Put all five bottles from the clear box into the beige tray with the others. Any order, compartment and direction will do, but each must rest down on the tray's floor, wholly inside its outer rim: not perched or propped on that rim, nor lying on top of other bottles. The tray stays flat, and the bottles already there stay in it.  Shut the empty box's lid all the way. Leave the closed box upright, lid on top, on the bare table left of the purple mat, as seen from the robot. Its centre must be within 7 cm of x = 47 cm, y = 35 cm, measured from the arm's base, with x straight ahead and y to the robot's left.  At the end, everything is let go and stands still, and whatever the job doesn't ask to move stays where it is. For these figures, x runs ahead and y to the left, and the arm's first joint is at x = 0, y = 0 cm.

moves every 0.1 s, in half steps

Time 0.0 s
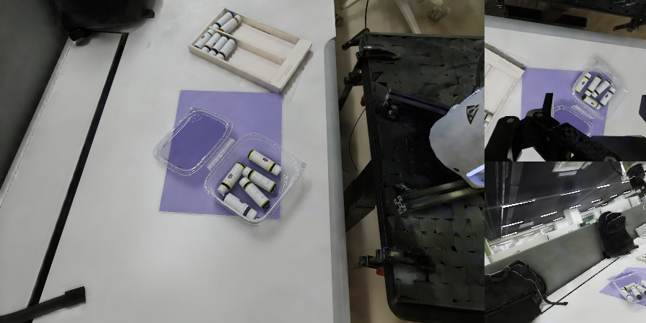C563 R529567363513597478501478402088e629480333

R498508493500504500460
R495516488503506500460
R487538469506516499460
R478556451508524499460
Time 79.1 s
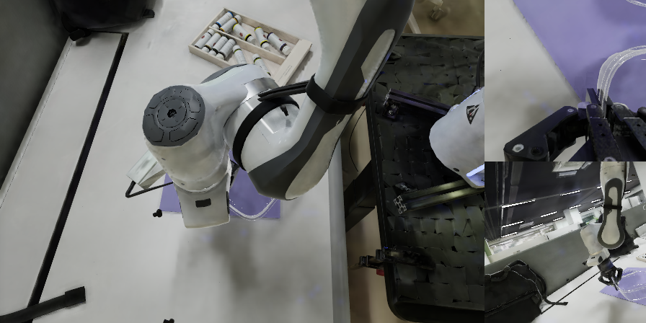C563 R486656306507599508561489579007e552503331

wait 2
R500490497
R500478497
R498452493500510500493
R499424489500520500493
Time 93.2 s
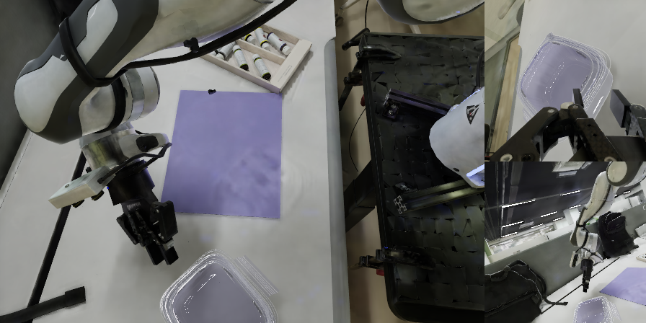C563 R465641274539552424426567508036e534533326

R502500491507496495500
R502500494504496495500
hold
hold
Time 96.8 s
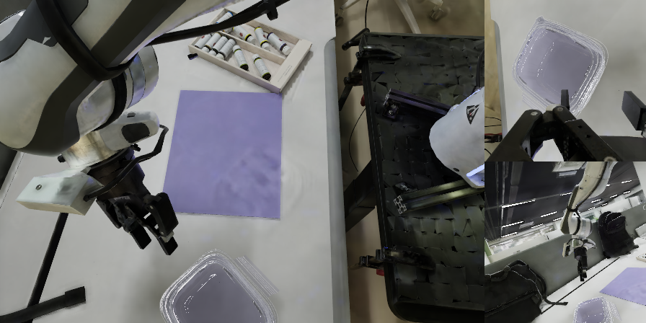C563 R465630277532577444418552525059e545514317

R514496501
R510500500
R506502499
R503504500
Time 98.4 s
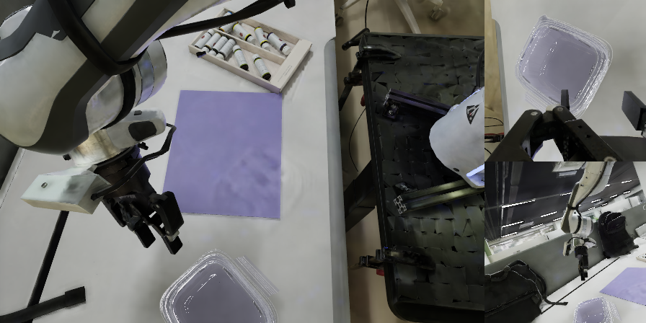C563 R467629277531577444418551525059e547511317

R497504500
R497504500
R497504500
R497504500
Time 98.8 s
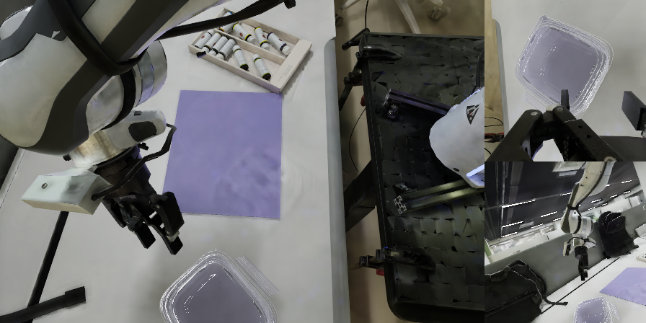C563 R467629277531577444418551525059e547511317

R497504500
R496504502
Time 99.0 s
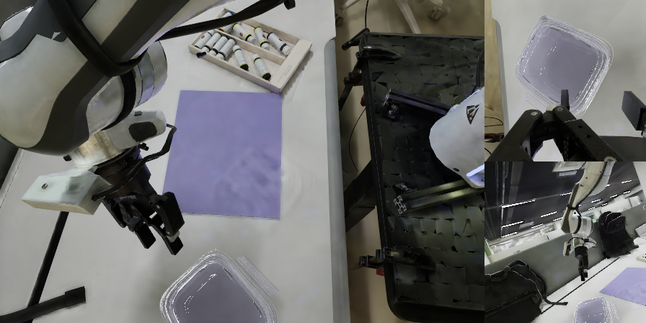C563 R467629277531577444418551525059e547511317

done
